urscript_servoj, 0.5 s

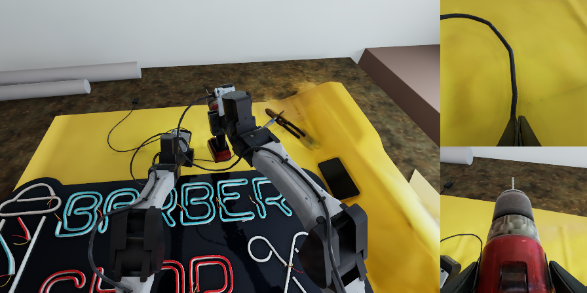R joints 21 139 134 -17 7 2, 653 -3 243, 91 21 -37, 23 -97 1, 51. L joints -7 158 129 -4 9 6, 701 123 17, 80 -25 -54, -30 -95 1, 2. Camera 115 49 706, 65 -7 -76, -10 -99 0
servoj([0.3658, 2.4235, 2.3425, -0.3023, 0.1290, 0.0372]) # right
rq_move(123) # right
servoj([-0.1155, 2.7652, 2.2533, -0.0756, 0.1650, 0.0992]) # left
rq_move(249) # left

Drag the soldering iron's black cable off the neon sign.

servoj([0.3628, 2.4154, 2.3333, -0.2234, 0.1307, 0.0375]) # right
rq_move(229) # right
servoj([-0.1135, 2.7598, 2.2553, -0.0474, 0.1764, 0.1016]) # left
rq_move(255) # left
